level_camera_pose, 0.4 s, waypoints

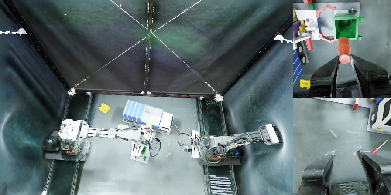R 258 1065 204, -50 86 8, 11 -3 99, 36. L -21 1045 206, 1 100 -1, -25 0 -97, 19. Camera 1257, 3 90 44, 100 -3 0
R564766301450586508511497599036 L495761302501600499475500403019

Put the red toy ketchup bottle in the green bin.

R564766301450586508511497599035 L499761299502600499474500403000
